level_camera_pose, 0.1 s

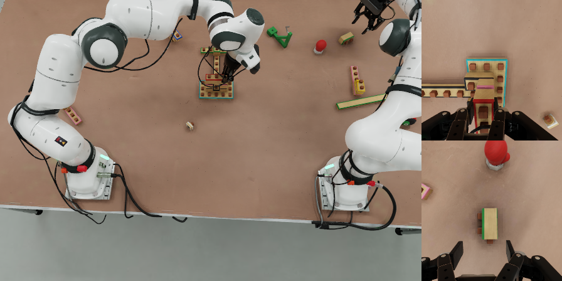R 712 1063 989, -22 97 -13, -48 1 88, 71. L 52 1026 684, -25 97 0, -2 -1 -100, 32. Camera 1138, -1 93 36, 100 1 0
R678766497478597487452501588071 L513756421475597500498499400032

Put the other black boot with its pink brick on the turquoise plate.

L513756421475597500498499400045
